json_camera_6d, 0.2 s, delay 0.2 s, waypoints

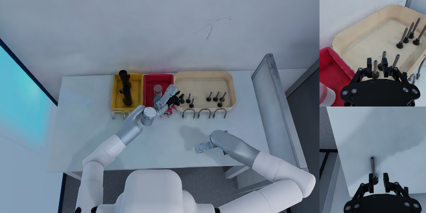R 344 215 1222, 33 29 90, -18 -91 36, 19. L 109 -66 1269, 65 -46 61, 72 62 -30, 19. Camera 1262, 0 -43 -90
{"right": {"position": [0.344, 0.215, 1.222], "rotation": [-0.928, 0.277, 0.248, -0.176, -0.915, 0.364], "gripper": 0.019}, "left": {"position": [0.109, -0.066, 1.269], "rotation": [0.244, -0.636, -0.732, 0.724, 0.622, -0.299], "gripper": 0.019}}

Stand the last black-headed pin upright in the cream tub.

{"right": {"position": [0.346, 0.216, 1.217], "rotation": [-0.916, 0.302, 0.265, -0.177, -0.896, 0.408], "gripper": 0.020}, "left": {"position": [0.109, -0.065, 1.270], "rotation": [0.250, -0.634, -0.732, 0.718, 0.628, -0.299], "gripper": 0.020}}
